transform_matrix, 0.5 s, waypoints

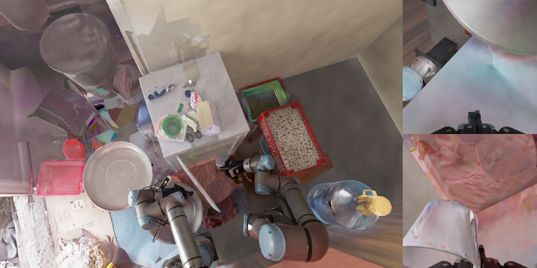R 392 -34 270, 19 70 -69, -95 31 5, 9. L 312 182 387, -19 -84 -51, 84 13 -52, 1. Camera 266 142 1705, 25 -9 -96, -31 -95 0
right matrix: -0.244 -0.950 0.193 0.392 -0.645 0.308 0.699 -0.034 -0.724 0.045 -0.688 0.270; gripper: 0.009
left matrix: -0.502 0.844 -0.186 0.312 0.528 0.129 -0.839 0.182 -0.685 -0.520 -0.511 0.387; gripper: 0.001

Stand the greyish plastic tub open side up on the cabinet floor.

right matrix: -0.421 -0.651 0.632 0.468 -0.505 0.746 0.433 -0.029 -0.753 -0.137 -0.643 0.138; gripper: 0.000
